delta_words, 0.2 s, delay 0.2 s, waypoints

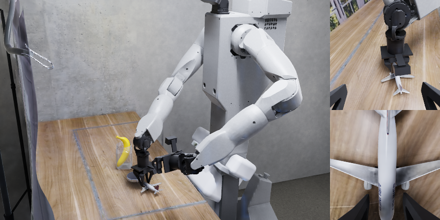R -98 944 1565, 7 100 -7, -75 0 -66, 40. L -11 735 1389, -55 34 76, 82 6 57, 88. Camera 968, 0 34 94, 100 0 0

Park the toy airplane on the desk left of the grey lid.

R right 3 up 70 away 8 tipaway 0 open 7 L right 0 tipaway 0 open 1
